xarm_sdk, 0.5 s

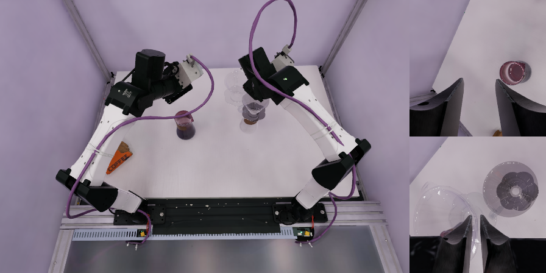R 364 -122 319, 76 -14 -63, -51 -73 -45, 9. L 350 129 355, 70 -48 -53, -72 -47 -51, 41. Camera -171 23 939, 48 3 -87, -1 -100 -4
right.set_servo_cartesian([364.0, -121.7, 318.7, -144.2, -38.9, -59.0])
right.set_gripper_position(91)
left.set_servo_cartesian([349.7, 129.4, 355.4, -136.0, -42.4, -89.7])
left.set_gripper_position(411)

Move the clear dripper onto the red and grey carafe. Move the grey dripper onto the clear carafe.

right.set_servo_cartesian([371.1, 36.0, 276.0, -144.2, -39.9, -44.0])
right.set_gripper_position(0)
left.set_servo_cartesian([356.3, 266.0, 358.3, -141.7, -39.8, -68.4])
left.set_gripper_position(418)
